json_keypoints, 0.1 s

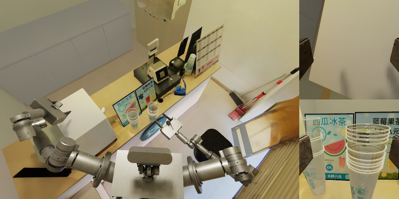R 378 -76 265, 67 74 -1, 74 -67 -1, 78. L 279 510 558, 58 -1 -81, -51 -78 -36, 78. Camera -117 7 1362, 51 1 -86, 5 -100 2
{"right": {"points": [297.3, -164.2, 265.6, 341.9, -42.5, 265.1, 414.3, -108.5, 264.5]}, "left": {"points": [209.3, 511.5, 655.7, 253.7, 472.0, 540.5, 304.1, 548.5, 575.4]}}

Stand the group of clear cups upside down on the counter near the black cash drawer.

{"right": {"points": [295.7, -164.4, 260.3, 338.5, -42.1, 261.3, 411.9, -106.9, 260.5]}, "left": {"points": [209.1, 511.8, 655.5, 253.6, 472.1, 540.4, 304.0, 548.5, 575.3]}}
